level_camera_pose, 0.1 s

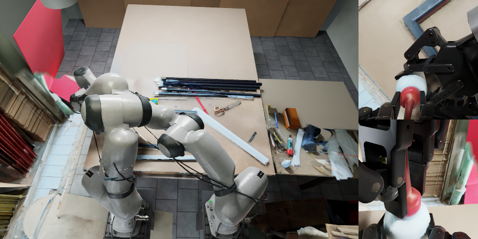R -448 1114 657, -89 44 14, 16 0 99, 53. L -443 1057 657, 0 100 0, 77 0 -64, 30. Camera 1169, 2 87 50, 100 -3 0
R388779414411544514516500599053 L389764414500600500577500436030

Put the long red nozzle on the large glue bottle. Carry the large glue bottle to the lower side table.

R388779414411544514516500599013 L389764414500600500577500436000
